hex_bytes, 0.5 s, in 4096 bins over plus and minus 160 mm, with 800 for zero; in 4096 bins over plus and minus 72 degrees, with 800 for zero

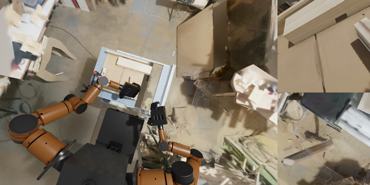R 165 1087 -108, 19 98 1, -42 9 -90, 89, tips -95 -65 156, -132 -158 151, -107 -178 149, -37 -90 42, -19 -109 34. L -78 1102 119, -13 84 53, 99 6 16, 53, tips -94 74 149, -103 126 155, -81 146 151, -37 91 42, -18 109 35. Camera 1154, 0 100 7, 100 0 0

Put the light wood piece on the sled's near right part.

7B8963A1F8018047FE69F7EC7FE800800800800800800800800800800800800800AA45F366A8018037FC96F8017EE8107AD8648007A8874804800800800800800800
